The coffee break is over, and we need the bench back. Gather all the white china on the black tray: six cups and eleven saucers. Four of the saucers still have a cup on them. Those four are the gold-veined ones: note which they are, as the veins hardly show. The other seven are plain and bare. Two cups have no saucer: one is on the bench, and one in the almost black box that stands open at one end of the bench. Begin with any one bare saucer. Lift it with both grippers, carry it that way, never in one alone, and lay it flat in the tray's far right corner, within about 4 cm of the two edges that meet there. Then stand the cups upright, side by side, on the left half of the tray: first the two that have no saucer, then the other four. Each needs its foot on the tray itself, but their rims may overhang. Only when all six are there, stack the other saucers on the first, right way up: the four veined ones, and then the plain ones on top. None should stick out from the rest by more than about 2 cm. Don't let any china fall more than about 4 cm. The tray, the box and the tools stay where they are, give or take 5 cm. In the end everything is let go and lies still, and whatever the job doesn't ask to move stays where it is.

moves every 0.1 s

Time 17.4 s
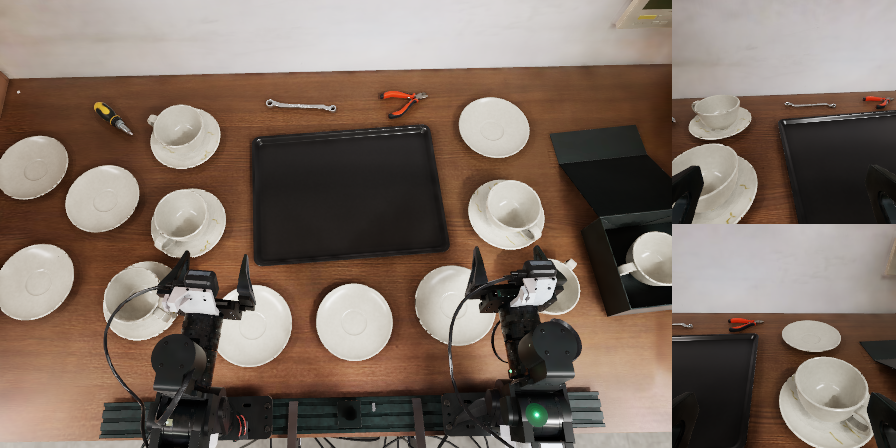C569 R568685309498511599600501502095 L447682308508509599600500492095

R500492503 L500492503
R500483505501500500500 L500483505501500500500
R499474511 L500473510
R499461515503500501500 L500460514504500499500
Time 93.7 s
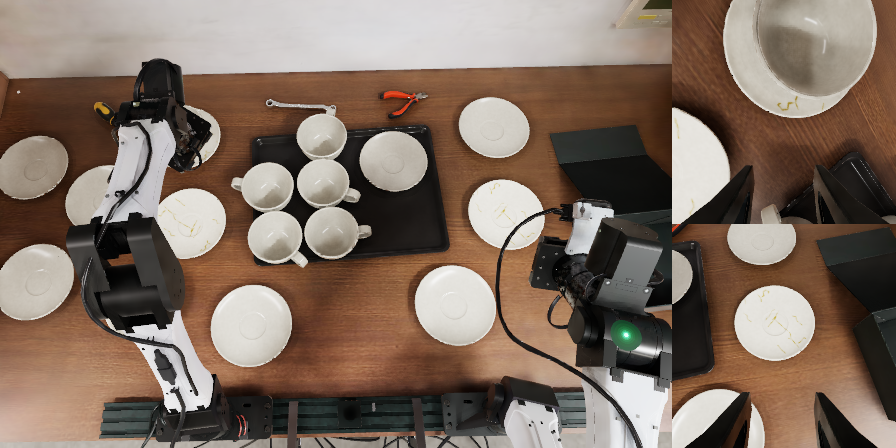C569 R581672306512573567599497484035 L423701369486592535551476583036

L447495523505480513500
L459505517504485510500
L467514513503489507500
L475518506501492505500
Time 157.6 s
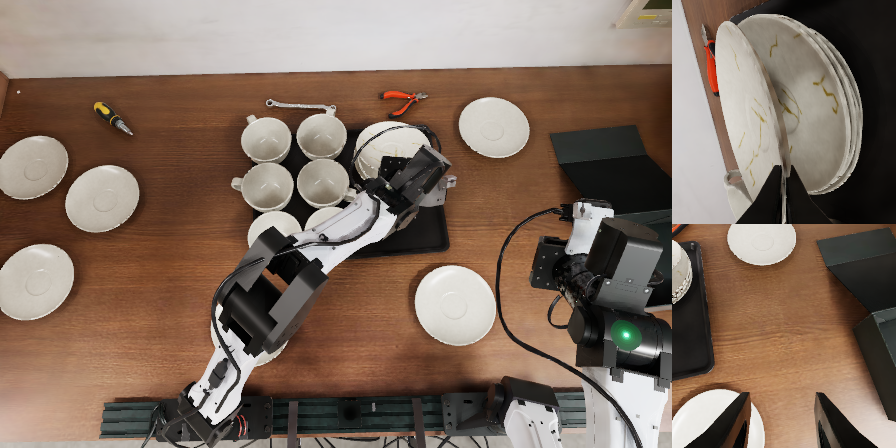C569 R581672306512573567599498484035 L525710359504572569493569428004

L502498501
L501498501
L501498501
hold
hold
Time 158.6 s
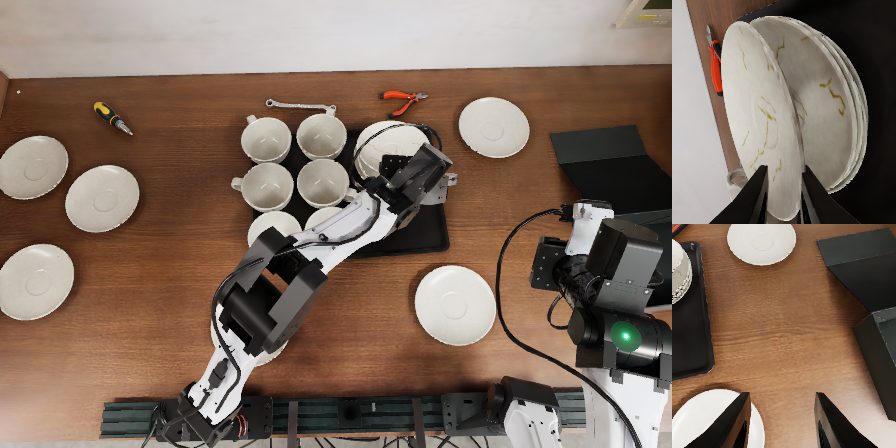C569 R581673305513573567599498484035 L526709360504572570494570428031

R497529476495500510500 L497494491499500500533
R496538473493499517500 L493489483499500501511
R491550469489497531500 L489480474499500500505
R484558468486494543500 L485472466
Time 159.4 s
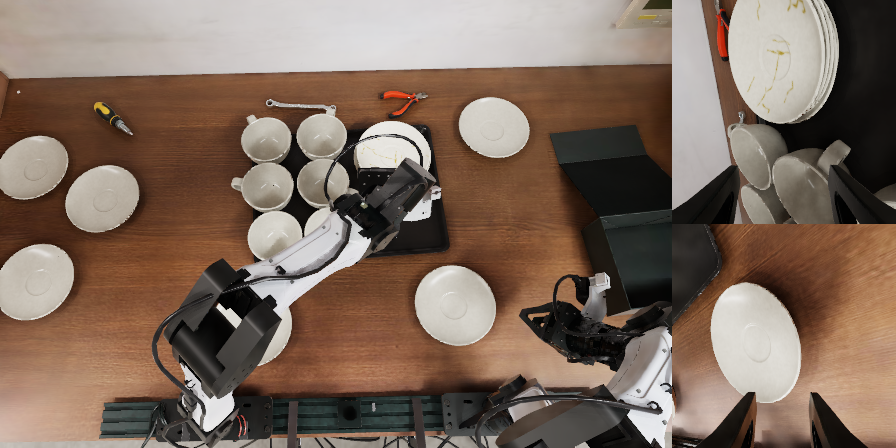C569 R579707282451577542570563466029 L512697345502572569500569428052

R490531488506492532500 L415477455496480490491
R498527494506493522500 L412474456497478488491
R490525501505495514500 L415477456498477487490
R481524505504497510500 L418483455498478487494
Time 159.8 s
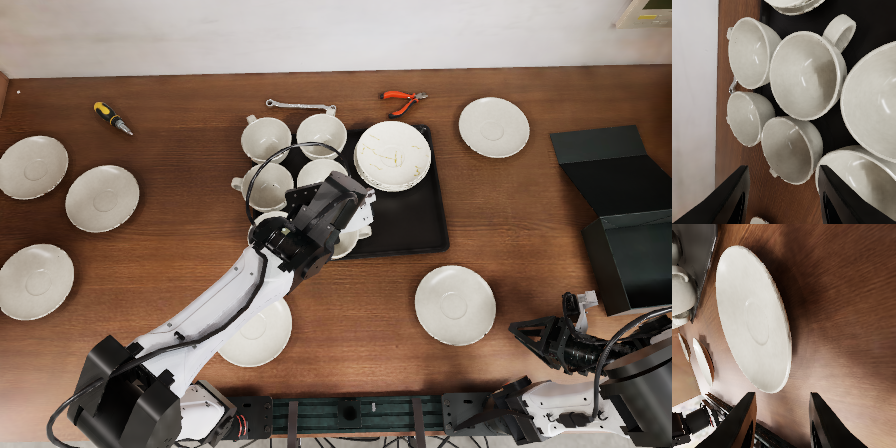C569 R577717279431561539553579469029 L486686334494573568522568430041

R479516507503499506500 L421488455498479487495
R479508507502500505500 L422491455498480487500
R489501507502502503500 L423492455498481487500
R493498505501502503500 L424494454498481487500
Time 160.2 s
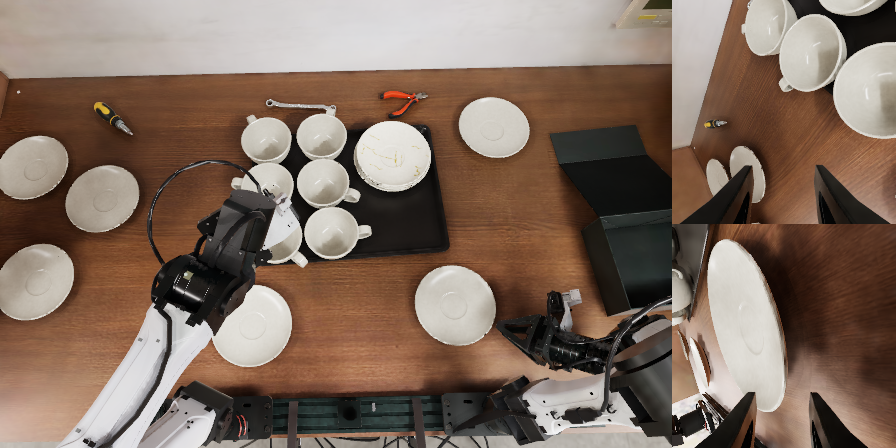C569 R573722280429559539552581472029 L453675320482572567551565444036

R495497504501502503500 L432497456498485488500
R496498503 L440501459498490489500
R496498502 L457502468498498492500
R496498502 L473502476498505495500
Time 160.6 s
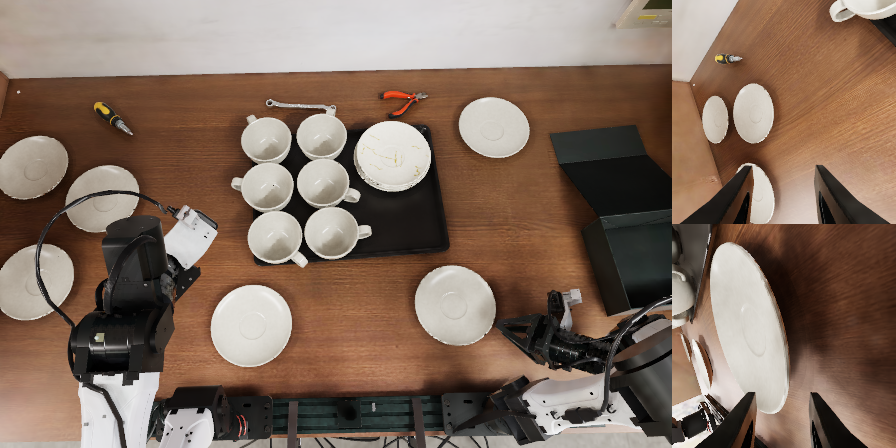C569 R573722281429558540551581472029 L428669308474571565568562460036

R498498503501501501500 L490509485496509496500
R501498504501501500500 L499512490496511497500
R501499503 L506512495497510497500
R501499502 L508511496498508497500
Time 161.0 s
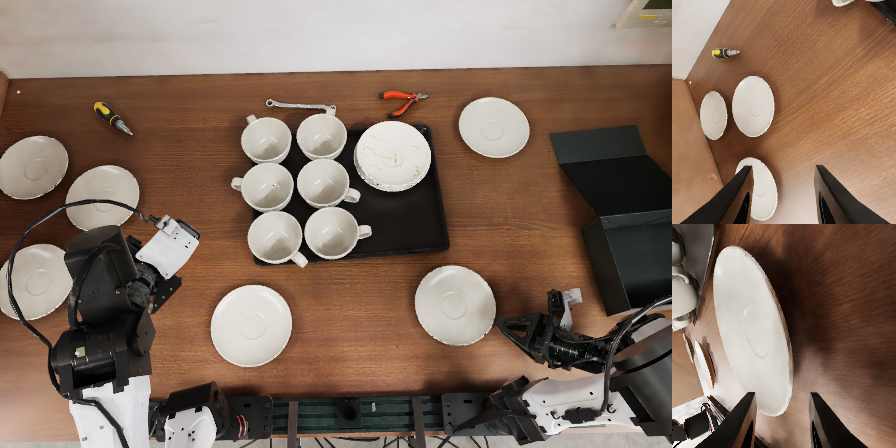C569 R572721281429558540550582472029 L424669306477573565567560456036

R501499502 L509511497498507497500
R501499502 L507511496498505497500
R501499502 L506511496497504498500
R501499502 L506511496497504498500
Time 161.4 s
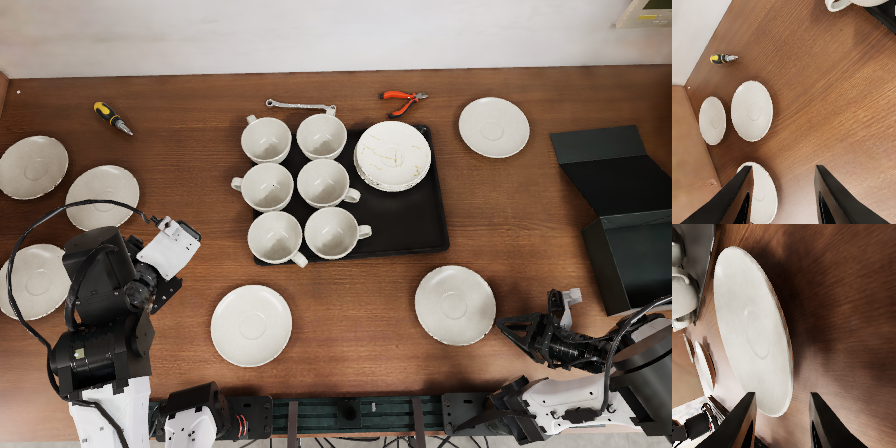C569 R572721281429557541550582471029 L425669306479573565566560455036

R501499502 L505511496497503498500
L504510497498502498500
L502507498
L501503499
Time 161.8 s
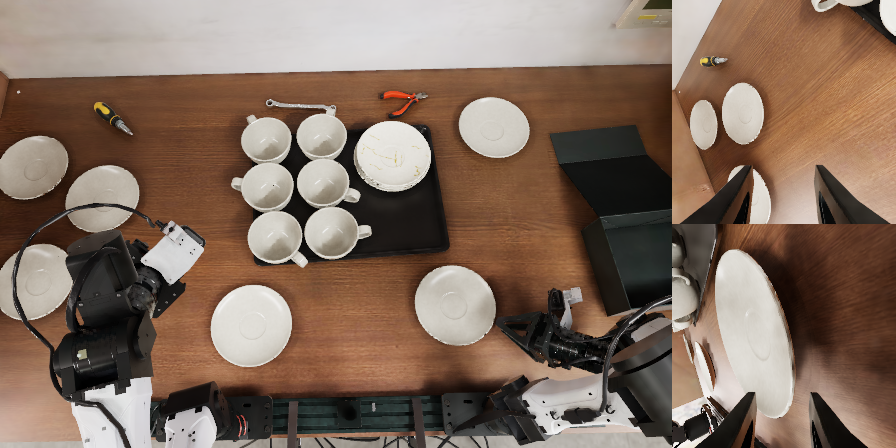C569 R573721282429558541550582472029 L426671305482574564566558452036

hold
hold
hold
R498505501
R496509502
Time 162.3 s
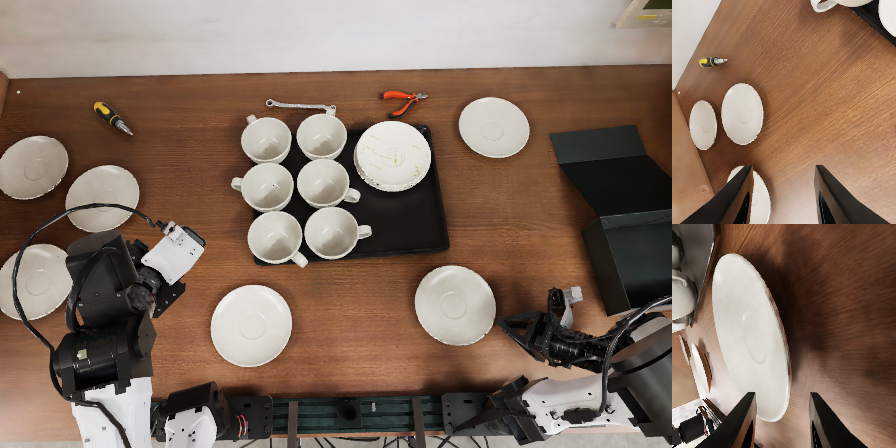C569 R573722283431559542553581473029 L426671305482574564566558452036

R487512504
R478512505498500504500
R476506504497501506500
R479501503496502507500
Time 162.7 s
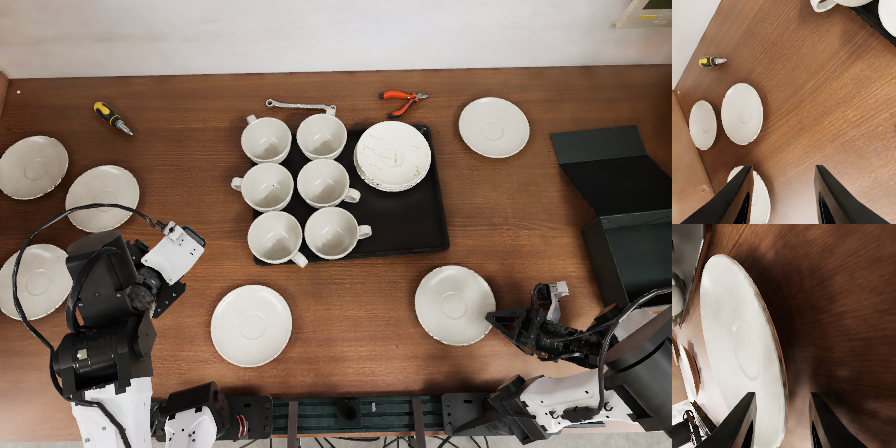C569 R569726285431559541555580476029 L426672305482574564566558452036

R487499501497503506500
R493498500498503504500
R496499499498502503500
R496499498
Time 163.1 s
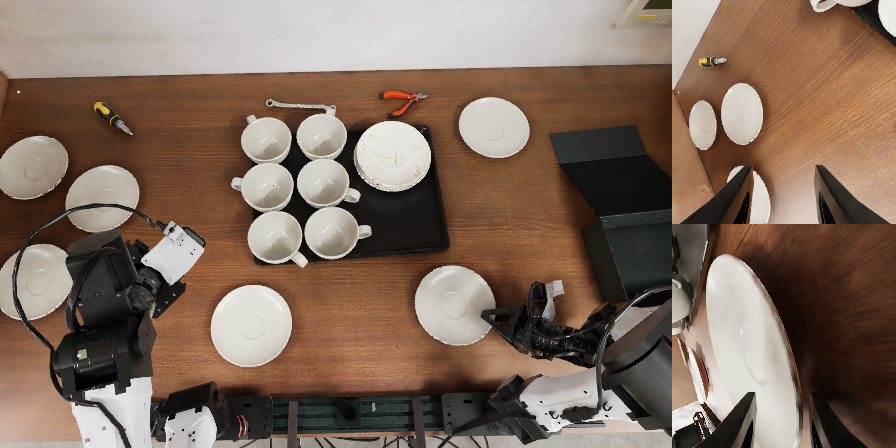C569 R567725286430558541552581474029 L426672305482574564566557452036

R496500497
R497500497
R497500498
R498500498
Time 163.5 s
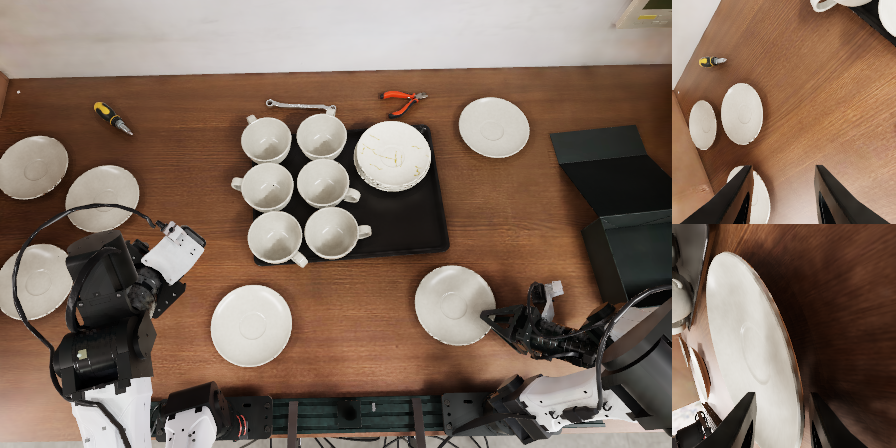C569 R567725286429558541551582473029 L426672305482574564566557452036

R498500498
hold
hold
hold
hold
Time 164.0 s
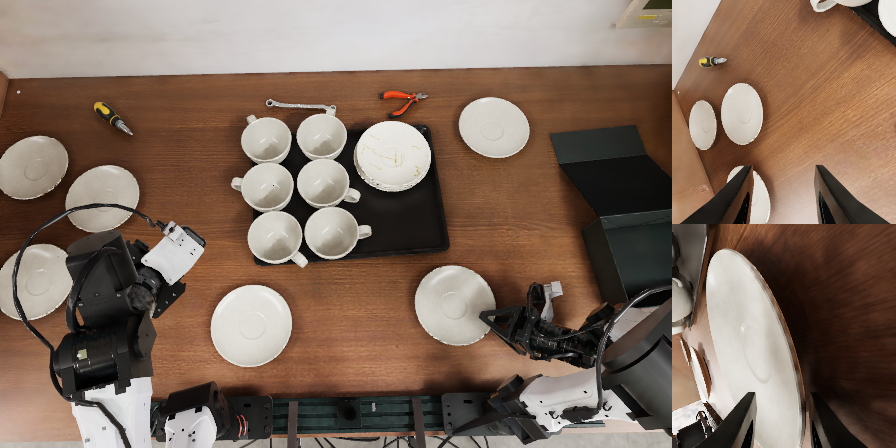C569 R567725285429558541551582473029 L426672305482574564566557452036

R500500500500500500471
R500500500500500500471
R500500500500500500491
R501502499
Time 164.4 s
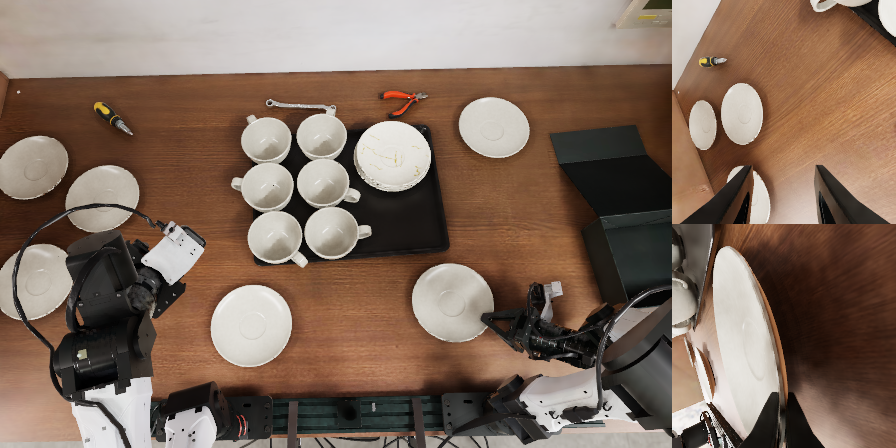C569 R566725286429556542549583473004 L426672305482574564566557452036

R501502499
R501502499
R506494502501500497497
R510485506502500495497
R506478512502499496497
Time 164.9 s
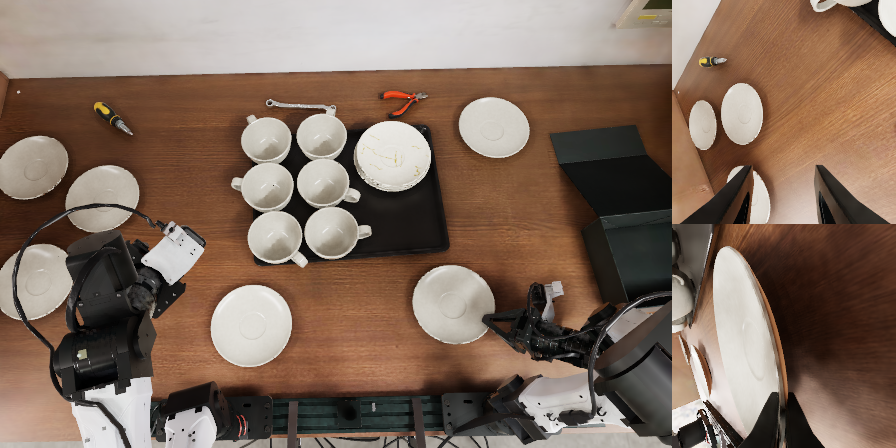C569 R567723285430559540553581473004 L426672305482574564566557452036

R502473521503500498497
R491467538504501500497
R483461551504502501497
R475450569504504502497
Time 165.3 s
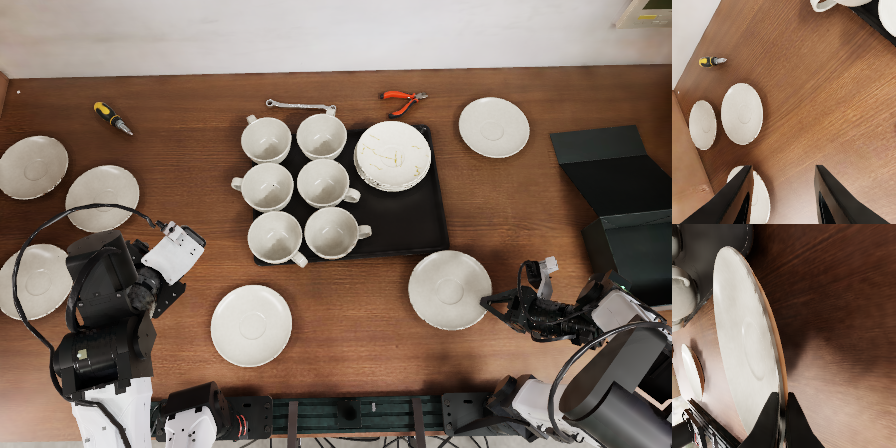C569 R564716295433565536563575480004 L426672305482574564566557452036

R468442580502505505497
R463448585497506508497
R462460584492507509497
R465470583490506506497
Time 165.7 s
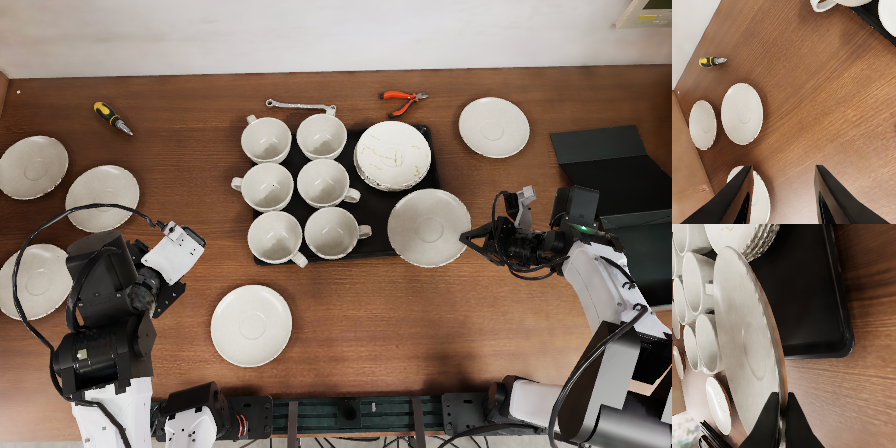C569 R553703322434565536564575483004 L426672305482574564566557452036

R467475583491505503497
R471474585496503500497
R473473584499502499497
R477476572
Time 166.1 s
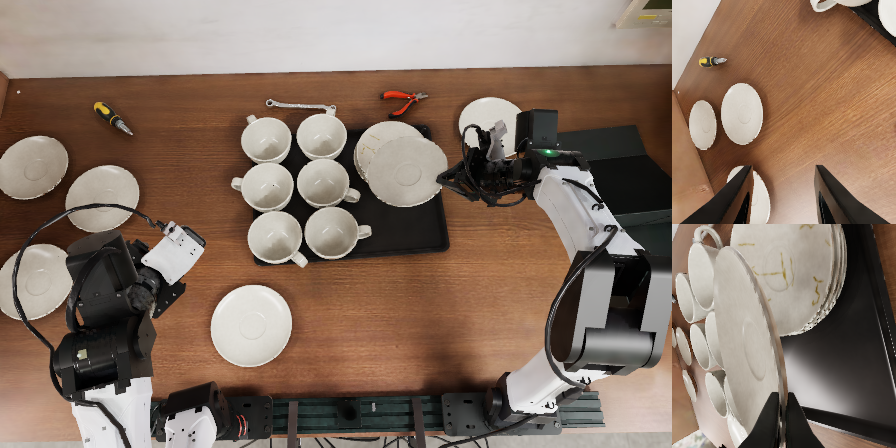C569 R544698349436569533566572478004 L426672305482574564566557452036

R480480562500501500497
R484488546
R487495536
R492502520
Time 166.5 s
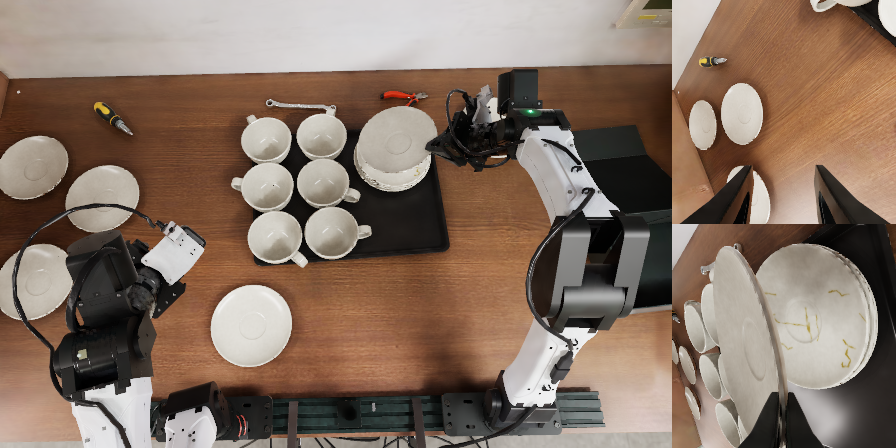C569 R541696362438571533567570477004 L426672305482574564566557452036

R495505512
R496500509502499503497
R496496508503499503497
R495494507503499503497
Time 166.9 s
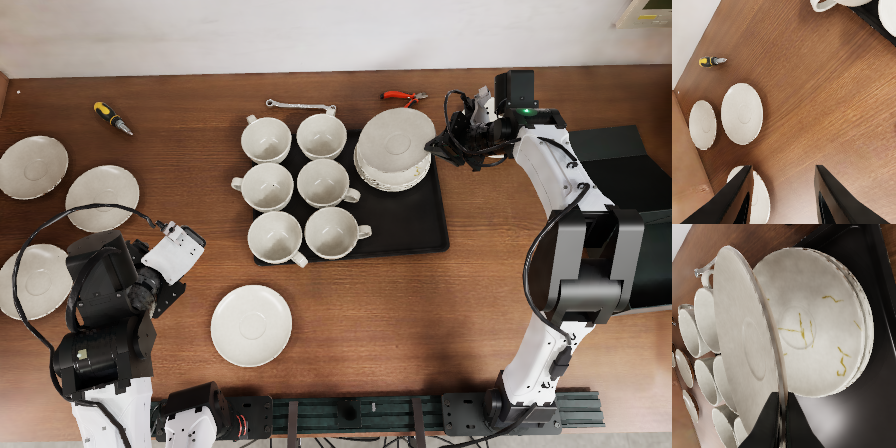C569 R541699364438572533568569475004 L426672305482574564566557452036

R495495506502499503497
R495495505502499503497
R495495505502499503497
R495495505502499503497
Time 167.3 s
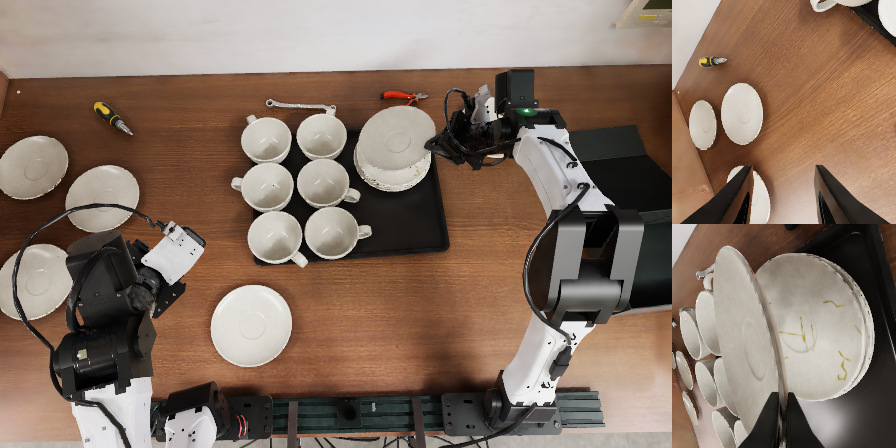C569 R541699365438571534567570476004 L426672305482574564566557452036

R495496503501499503497
R496495503501499503497
R497494503
R498494503
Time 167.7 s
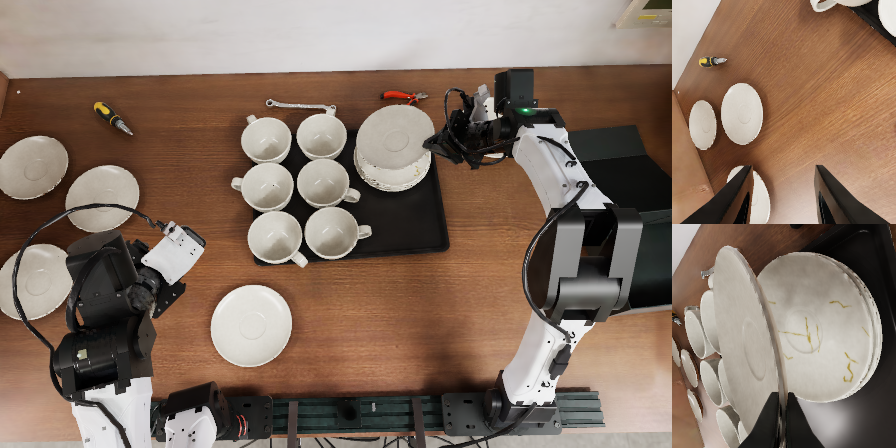C569 R540698365437570534566571476004 L426672305482574564566557452036

R499496502
R499499500
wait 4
R500506500499500499497
R501511500498500499497
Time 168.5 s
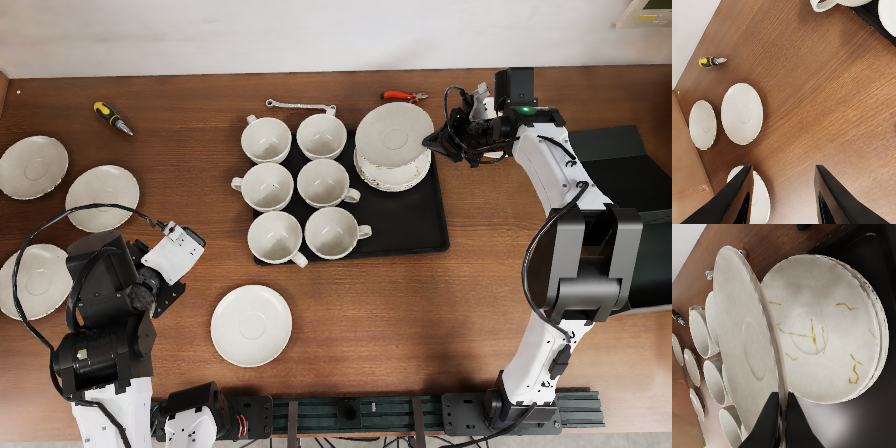C569 R540698366436569534566572477004 L426672305482574564566557452036

R501522500496500499497
R501530500494500499497
R501529500494500499497
R501522500495500499497
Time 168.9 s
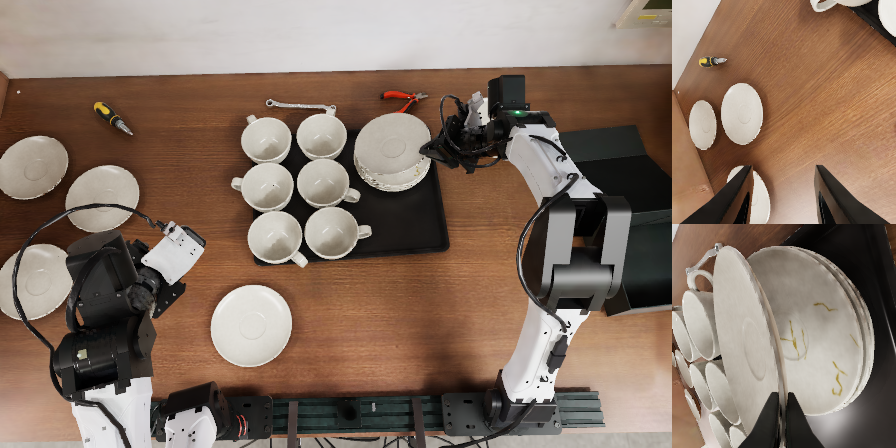C569 R540706365436571529565570473004 L426672305482574564566557452036

R501511501
R501503502
R501500501
R501501501
R502501501
hold
